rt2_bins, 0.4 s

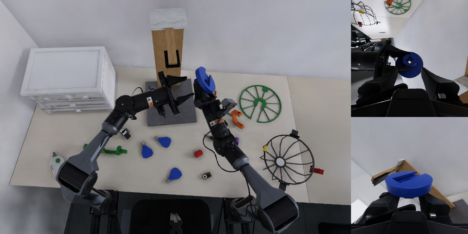R 397 -85 400, 90 40 17, 38 -55 -74, 42. L 381 -34 413, 43 -90 -6, 90 42 15, 58. Camera -6 -3 1088, 37 0 -93, 6 -100 2

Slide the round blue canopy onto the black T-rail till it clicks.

0 127 129 127 126 127 130 254 118 157 157 93 155 147 104
